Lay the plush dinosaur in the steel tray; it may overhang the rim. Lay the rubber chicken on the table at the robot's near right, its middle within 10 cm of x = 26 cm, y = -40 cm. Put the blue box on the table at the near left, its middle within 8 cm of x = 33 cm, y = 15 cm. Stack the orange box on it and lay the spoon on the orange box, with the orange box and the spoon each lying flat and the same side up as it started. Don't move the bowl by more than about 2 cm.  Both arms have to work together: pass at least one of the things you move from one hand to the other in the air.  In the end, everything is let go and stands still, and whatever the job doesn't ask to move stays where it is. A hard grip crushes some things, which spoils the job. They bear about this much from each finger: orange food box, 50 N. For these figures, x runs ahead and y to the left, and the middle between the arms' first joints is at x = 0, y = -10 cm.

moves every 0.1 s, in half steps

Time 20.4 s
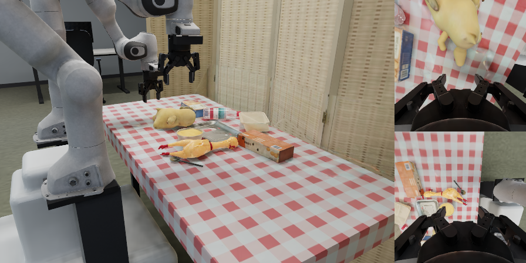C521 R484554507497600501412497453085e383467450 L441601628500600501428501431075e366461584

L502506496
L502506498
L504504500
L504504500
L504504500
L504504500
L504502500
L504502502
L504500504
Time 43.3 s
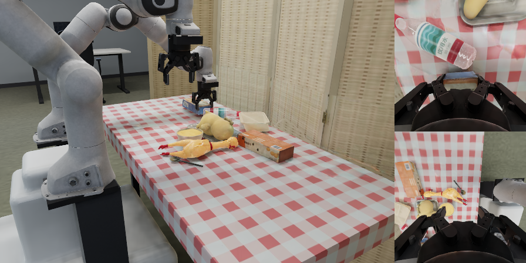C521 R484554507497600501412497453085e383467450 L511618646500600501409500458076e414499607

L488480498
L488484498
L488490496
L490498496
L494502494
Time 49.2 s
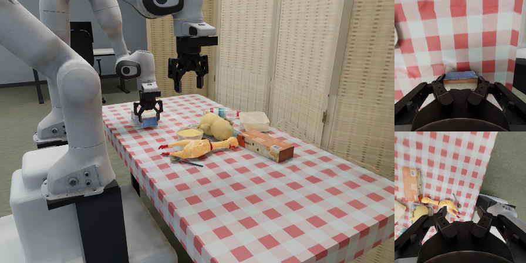C521 R494554482500600500425500434080e380469447 L441620598501600500408501462076e378465584

L486512496502498502514
L486512496502498502509
L486510496500498502509
L488508498500498502505
L488506498
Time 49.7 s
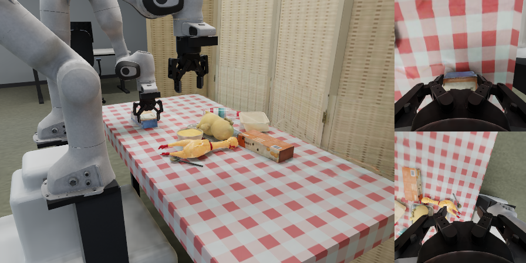C521 R494554482500600500425500434080e380469447 L441620598501600500408501462085e379465585

L490506498
L492504498
L494504498
L496502500
hold
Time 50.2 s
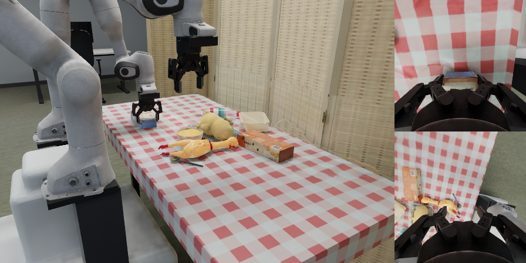C521 R493554482500600500425500434080e380469447 L439621598500600500408500461085e378465584

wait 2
L504488494
L506476488
L510460484
L512446480
L518416474500494500500
L524390470500488500500
L542398458498476500500
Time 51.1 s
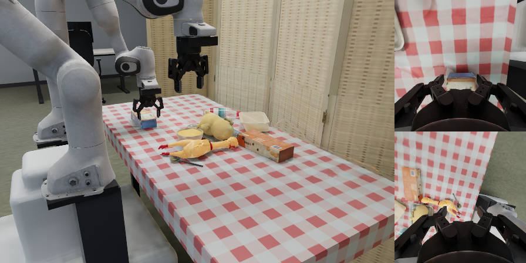C521 R494554482500600500425500434080e380469447 L442613595501600501409501458085e373463580

L556416446496468500500
L566444436494460500470
L570468428494458502470
L574482428492456502473
L576492426490454504483
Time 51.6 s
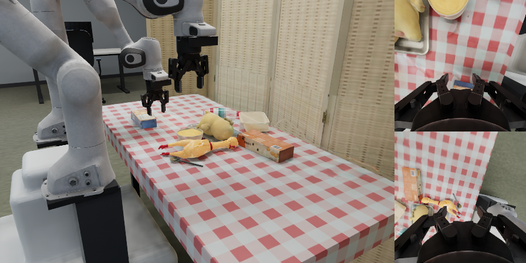C521 R494554482500600500425500434080e380469447 L454605585504600500422503437059e370462576

L580496428490454504492
L582498428490454506500
L584498428490456506500
L584496430492456506500
L584496432492456506500
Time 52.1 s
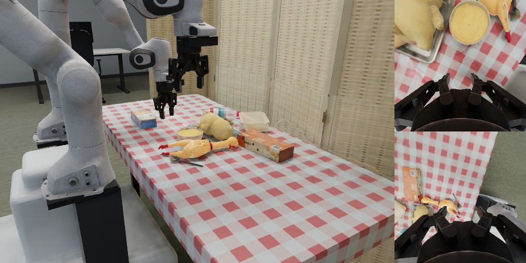C521 R494554482500600500425500434080e380469447 L468605573505600497444500417055e379464577

L584496432492456506500
L584494432492456506500
L586494432492456508500
L586494432492456508500
L586494434494458508500
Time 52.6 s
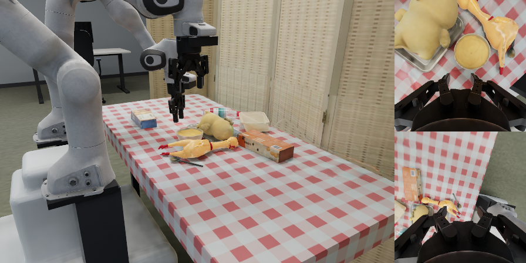C521 R494554482500600500425500434080e380469447 L482605561506600494471496405055e388469577

L586494436494458508500
L586492436494456508500
L588492436494456506500
L588492438494456506500
L588492436494456508500
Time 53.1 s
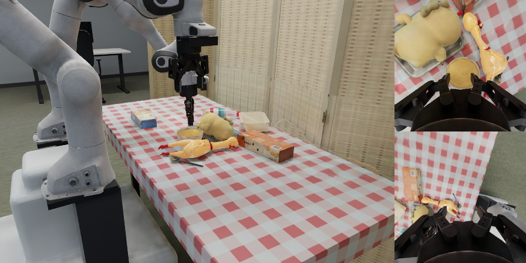C521 R494554482500600500425500434080e380469447 L495605549507599491499492400055e398474575

L588490436494458508500
L588490436492458508500
L588488436492458508500
L566490452494470506500
L562488454494472506500
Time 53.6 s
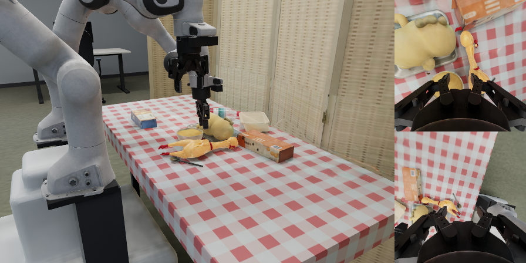C521 R494554482500600500425500434080e380469447 L508605539508599490524489404055e406481571

L556488456494474506500
L554484458494474508500
L544482464494480506500
L540482466494484506500
L534482470494486506500
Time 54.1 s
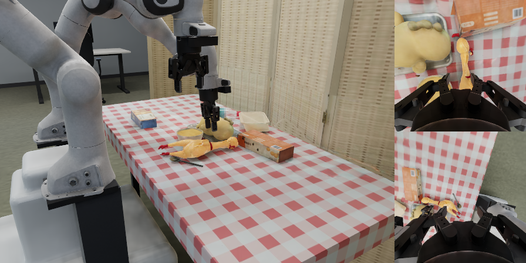C521 R494554482500600500425500434080e380469447 L515606535508599490537488408055e411485568

L530482472494486506500
L528482472492488506500
L526482472492490506500
L524480472492490506500
L524480472494490506500
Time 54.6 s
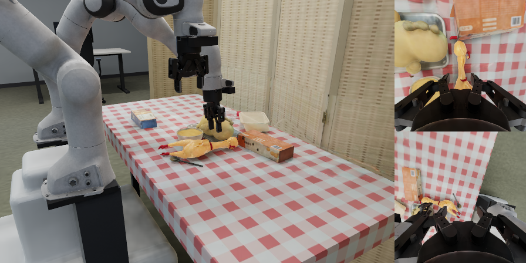C521 R494554482500600500425500434080e380469447 L519606532508599489544487411055e413488567

L522480474494492506500
L516480478494494506500
L512480482494496506500
L508480484494498504500
L506478486494498504500
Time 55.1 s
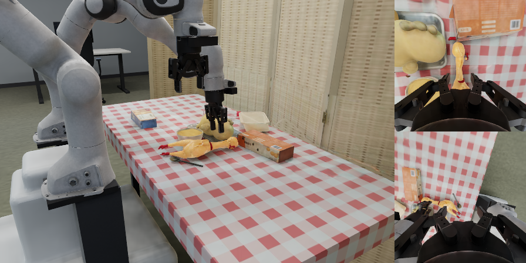C521 R494554482500600500425500434080e380469447 L521606531508599489546487412055e414489566

L506478486494498504500
L506480488
L504486492
L502492496
hold
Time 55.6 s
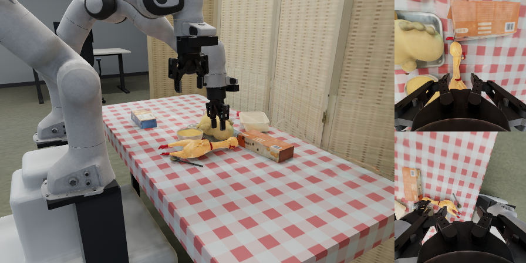C521 R494554482500600500425500434080e380469447 L522603529507599487548485414055e414489566

hold
L498504502
hold
hold
hold
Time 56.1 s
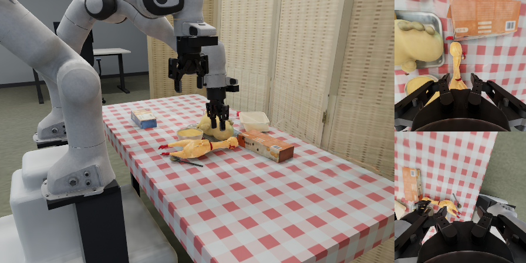C521 R494554482500600500425500434080e380469447 L521603529506599487547486413055e414490566

hold
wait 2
L496516502512500506500
L492532504524500512500
L494558504526500512500
L502578500524498510500
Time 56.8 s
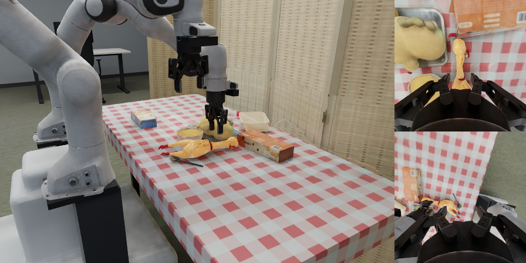C521 R494554482500600500425500434080e380469447 L519608530501600494546494411055e415492563

L508588500518498504500
L512590504512496502500
L514570506508496500500
L520548506506496496500
L522524504506496494500
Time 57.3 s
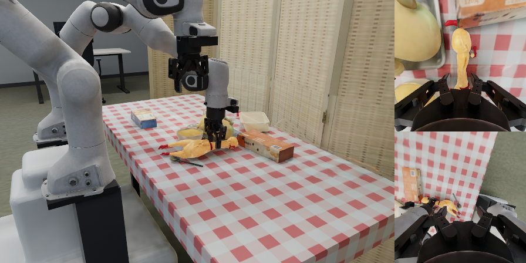C521 R494554482500600500425500434080e380469447 L517622530496600498546500411055e420500560

L522508502506496492500
L518498500506496492460
L516496500506496492460
L514498500506496492460
L512500500504496494460
